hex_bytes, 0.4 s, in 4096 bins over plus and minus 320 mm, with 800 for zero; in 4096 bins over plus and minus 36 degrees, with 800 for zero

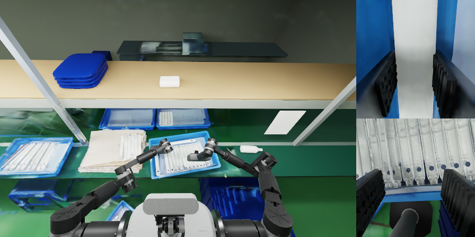R 144 1060 585, -17 92 36, 99 15 9, 47. L -168 1215 719, -29 94 17, 95 26 18, 27. Camera 1253, 1 72 69, 100 -2 0

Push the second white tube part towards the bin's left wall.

8008008008008008006D87F48108068197FA8097B1
